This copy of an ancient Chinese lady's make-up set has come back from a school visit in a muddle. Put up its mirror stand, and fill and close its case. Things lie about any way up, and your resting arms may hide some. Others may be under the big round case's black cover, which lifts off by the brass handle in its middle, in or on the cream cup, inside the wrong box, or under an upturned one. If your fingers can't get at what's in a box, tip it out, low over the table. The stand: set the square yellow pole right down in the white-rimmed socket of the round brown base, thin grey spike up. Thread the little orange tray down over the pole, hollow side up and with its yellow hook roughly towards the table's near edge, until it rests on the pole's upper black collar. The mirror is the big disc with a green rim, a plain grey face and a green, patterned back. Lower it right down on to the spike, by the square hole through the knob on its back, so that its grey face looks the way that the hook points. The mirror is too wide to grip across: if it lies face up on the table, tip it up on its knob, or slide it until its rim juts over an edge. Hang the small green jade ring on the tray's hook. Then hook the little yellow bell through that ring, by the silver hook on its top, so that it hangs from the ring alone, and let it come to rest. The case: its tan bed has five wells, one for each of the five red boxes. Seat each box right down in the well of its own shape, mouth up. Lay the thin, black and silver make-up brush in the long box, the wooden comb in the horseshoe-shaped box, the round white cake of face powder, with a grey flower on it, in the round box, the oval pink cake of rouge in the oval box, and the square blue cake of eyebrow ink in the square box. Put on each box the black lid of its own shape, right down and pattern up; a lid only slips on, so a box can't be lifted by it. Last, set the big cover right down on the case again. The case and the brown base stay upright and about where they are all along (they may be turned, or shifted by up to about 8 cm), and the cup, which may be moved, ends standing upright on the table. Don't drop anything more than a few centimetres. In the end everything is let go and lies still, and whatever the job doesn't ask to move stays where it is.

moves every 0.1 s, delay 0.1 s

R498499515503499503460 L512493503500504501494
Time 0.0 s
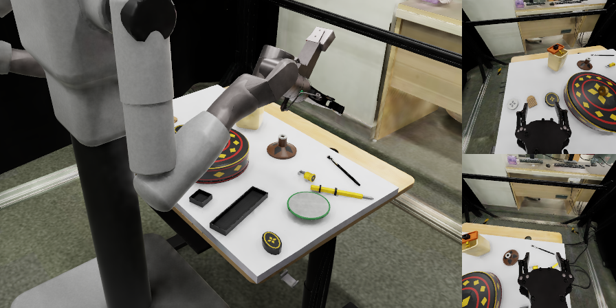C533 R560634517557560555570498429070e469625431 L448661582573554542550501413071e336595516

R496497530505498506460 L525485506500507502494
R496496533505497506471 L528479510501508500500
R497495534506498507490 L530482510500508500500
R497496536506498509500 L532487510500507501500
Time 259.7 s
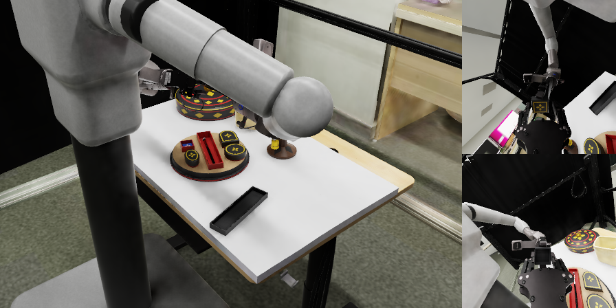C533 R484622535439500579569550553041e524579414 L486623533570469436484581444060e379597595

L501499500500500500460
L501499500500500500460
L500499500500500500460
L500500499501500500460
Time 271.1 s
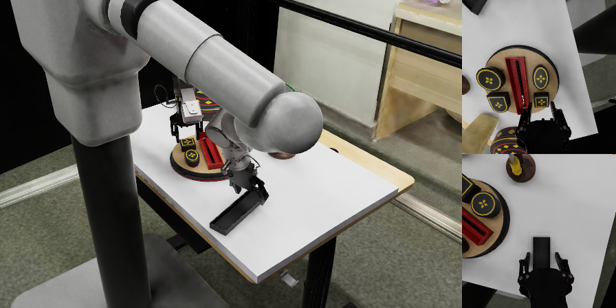C533 R512685491520594527580500440065e519581408 L470677547500600501403501477049e413588599

R499506501
R499508501
R498508501
R498506500
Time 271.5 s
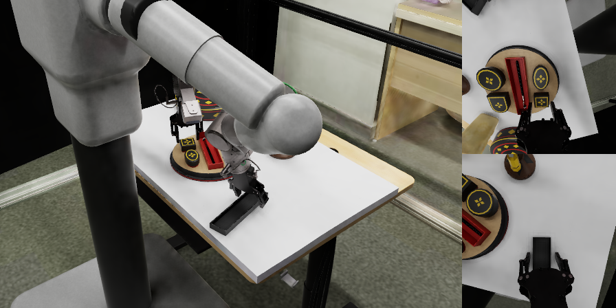C533 R513688492520594528580500440065e519582408 L470677547501600501403501477049e413588599

R498503500
hold
R499501501500500500460
R499501501500500500460
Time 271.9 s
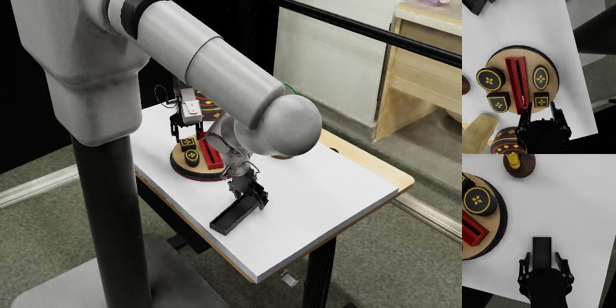C533 R512688491520594527580501440053e519583409 L470677547501600501403501477049e413588599

R499500501500500500460
R499500500500500500460
R499500500500500500460
R499500500500500500460
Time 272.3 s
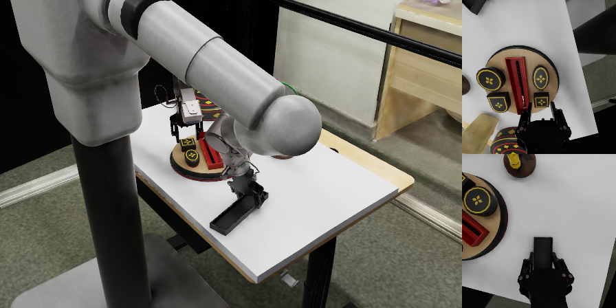C533 R512688492520594527580500440048e519583409 L470677547501600501403501477049e413588599

hold
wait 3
R499486502502500501490 L503495497493497501518
R499471504504500502490 L506491495486493502518
R501465514510500504490 L509490498484490502512
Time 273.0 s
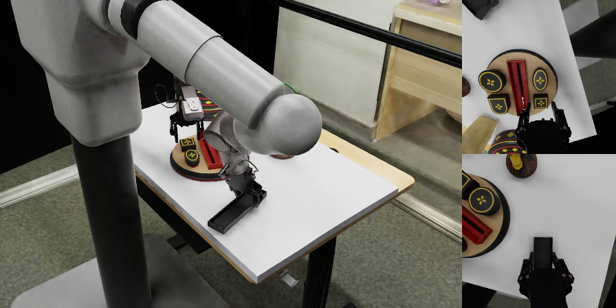C533 R511684492518594529580503440048e518580406 L471675545499600491404497474064e410588600

R501467521516500506490 L508491498484490502500
R501469521517501506490 L508491497483490502500e487499504
R501470520516501506490 L507492498483490502500e488497504
R500469522516500507490 L509491501485490502500
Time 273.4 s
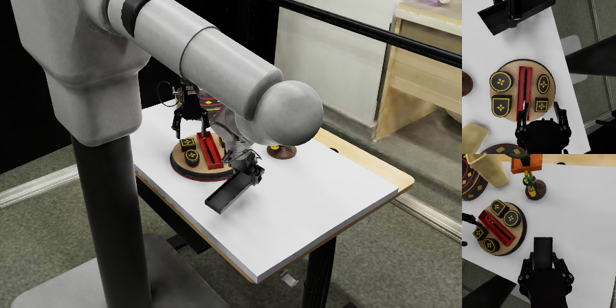C533 R509671501508586551579526444048e516572400 L474670542498594466408485463066e404590601

R501469521517500507490 L508491499484490502500
R502469521517501507490 L507492497483491502500
R501470520516501507490 L506492498484491503500
R500470520516500506490 L507492498484490503500
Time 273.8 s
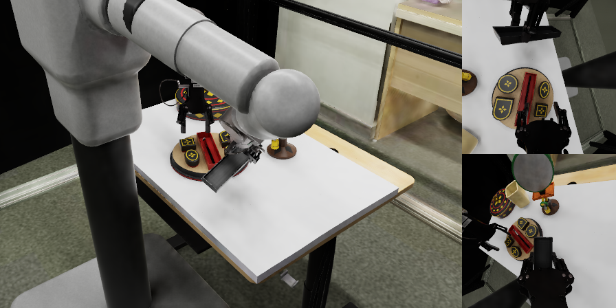C533 R507658510499571571574548453048e515567397 L477666540501583444414472457066e400591600

R500471520516501506490 L507492497483490503500
R500474518516501507490 L506492498483490503500e495502500
R500476517516500508490 L507492498484491503500e496501500
R501480514516500507490 L506493500485491503500
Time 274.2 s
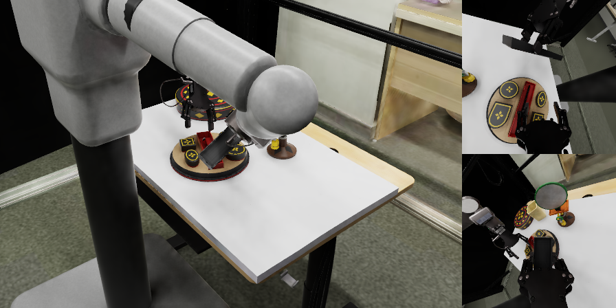C533 R506647518492551586568566467048e514567396 L480661537507566426421457455066e398593599

R501482513516501507490 L507492497484491502500
R499486510516501508490 L506493496483491502500
R499487509516500508490 L507492496483491503500
R500490508515500508490 L507492496483490503500e497506496
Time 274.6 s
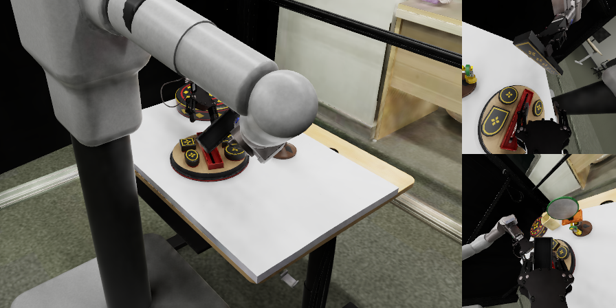C533 R505639523488527596559579485048e514571398 L484656535515547413429444458066e396596597

R500491507516500507490e498521506 L507492496483490503500e497506496
R499493506516500507490e497525507 L504495497485491503500
R500495505516501508490 L505493496484492503500
R501499503509500505490 L506491495483492503500
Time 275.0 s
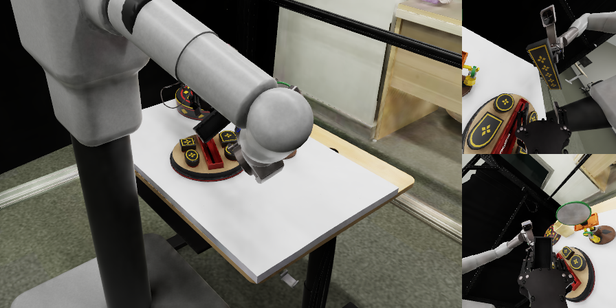C533 R505634526486501599550586506048e514577400 L487652533526525407436432464066e395600595

R502502501 L507492496483491503500
R503499500 L506492495483491502500
R502498501 L506493495483491502500
R502498501 L506493495483491503500
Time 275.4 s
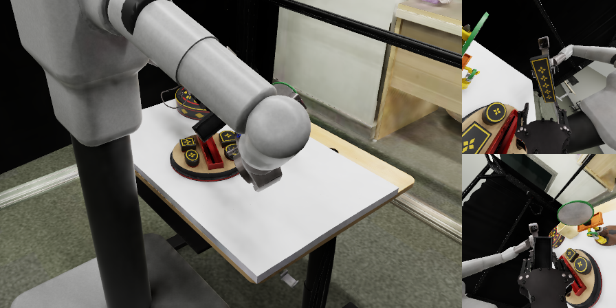C533 R505635526486500599549587507048e514580402 L490647531537502407443422475066e393605591

R502498501 L506493496484491503500e495509491
R502499501 L503496497490494502500e497504496
R502499500 L501500497493496502500
R501499500 L502497498492496501500
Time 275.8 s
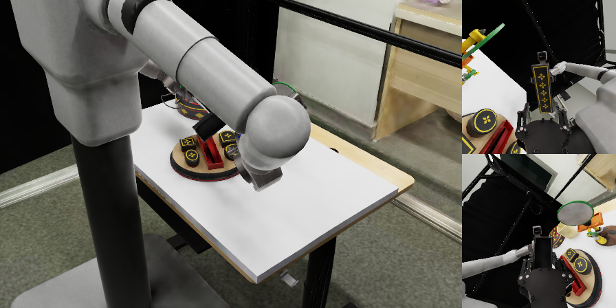C533 R505635526486500599549587507048e514580402 L492644530546488412447417484066e392608587

L503497497491496501500
L502498499494497501500
L502498499494496501500
L503496499492495501500
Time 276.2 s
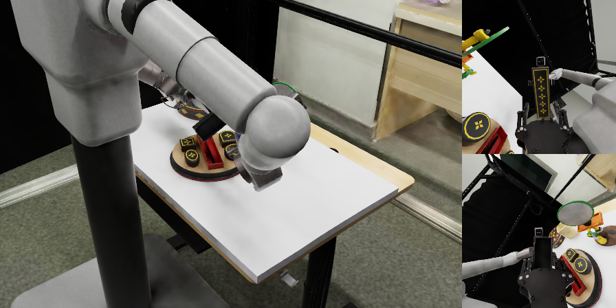C533 R505635526486500599549587507048e514580402 L494642529551479417449414490066e391610585

L502497497493496501500
L500499499497498501500
L500501500
hold
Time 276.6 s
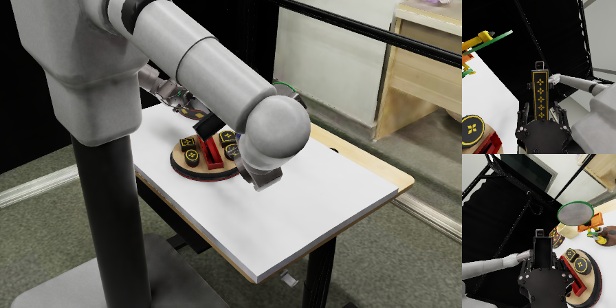C533 R505635526486500599549587507048e514580402 L494641528554475420450413494066e390612583

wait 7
L504498494
L507497489
L507494486
L504496492
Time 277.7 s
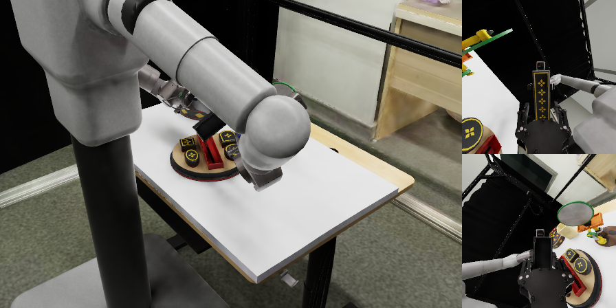C533 R505635526486500599549587507048e514580402 L497641525554476420451413493066e391612582

L503497493
L504498493
L504496493
L504497493
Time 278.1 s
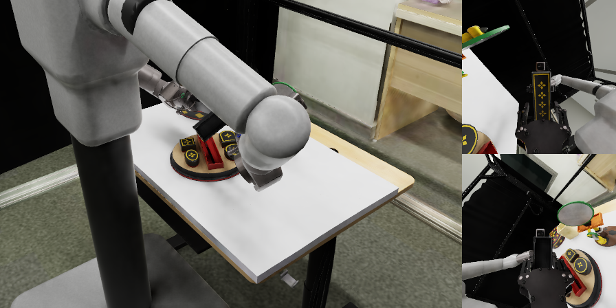C533 R505635526486500599549587507048e514580402 L498640523554475420451413493066e392613581

L503497493
L503497493
L503497494
L501498496
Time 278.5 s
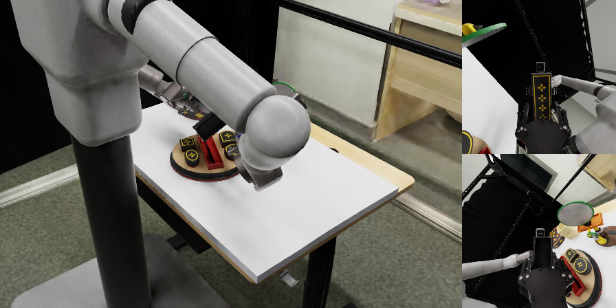C533 R505635526486500599549587507048e514580402 L500639521554475420451413493066e392613581

L500499498
L499499499500500500460
L499499499500500500460
L499500500500500500460
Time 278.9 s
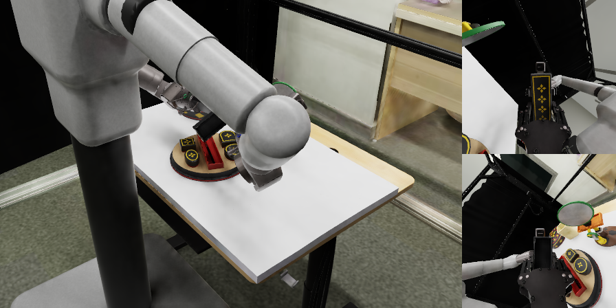C533 R505635526486500599549587507048e514580401 L500639520554475420450413493048e393613581

L500501500500500500460
L500501500500500500460
L500501501500500500460
L500500501
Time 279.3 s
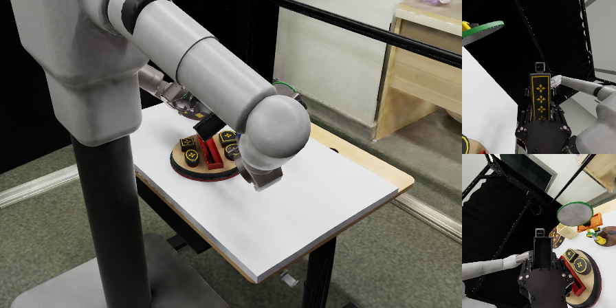C533 R505635526486500599549587507048e514580401 L500639520554475420450413494048e393614580

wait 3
R500499500500500500516
R500499500500500500516
R500500500500500500513
R501502500
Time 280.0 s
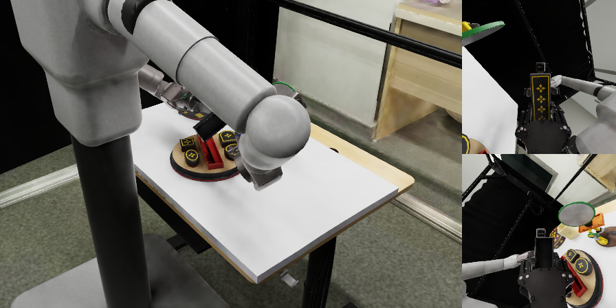C533 R505634526486499599549587508062e514580401 L500639520554475420450413493048e393613581

R501502500
R501502500
R501502500
R503502487
R504502474
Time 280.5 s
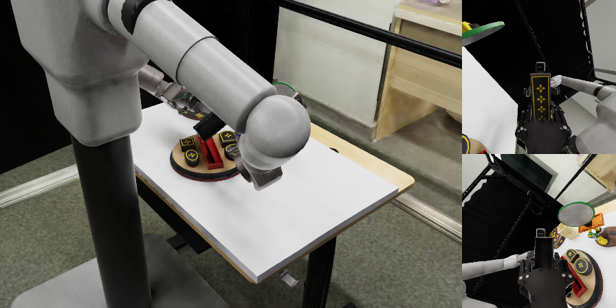C533 R505634525486498599549587509062e514578400 L500639520554475420450413493048e393613581

R515505473494500496500 L498501501
R523506480490498492500 L497502503
R530500492490497489500 L495505505507503498490
R532500500489497488500 L495509506515506496490
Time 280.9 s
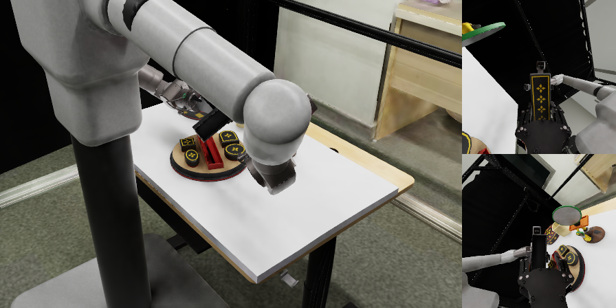C533 R513636517483511598557582500062e513571397 L498641521553478418450414491048e393612582

R530498502490497488500 L496508508517507495490
R527497502492497490500 L496506507517507495490
R523499502493498492500 L496507506518508495490
R521500501493499492500 L496507506518508495490
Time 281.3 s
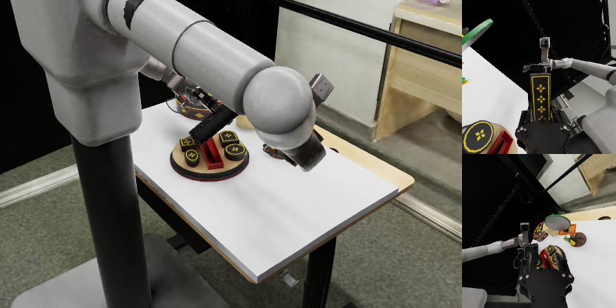C533 R522636518481526595568573493062e514567396 L496645524542497409443422475048e395607588

R518500501494499493500 L496507507517507495490
R516499501496498495500 L495508507517507496490
R514500500496499496500 L496508506517508496490
R512501500496499496500 L496507506517508495490
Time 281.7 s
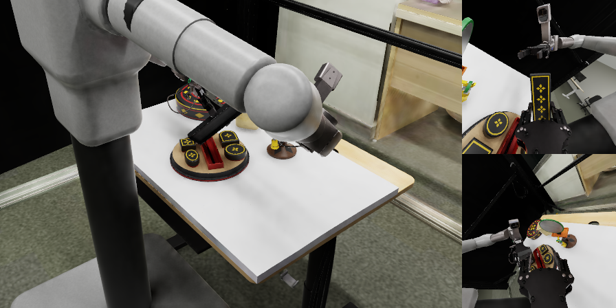C533 R528636518481535592573567490062e515566396 L494649527533519407435434463048e397602593

R507500500498500497500 L496507506517508495490
R505500500 L495508506517508495490
L496507506517508495490
L495507506517508496490
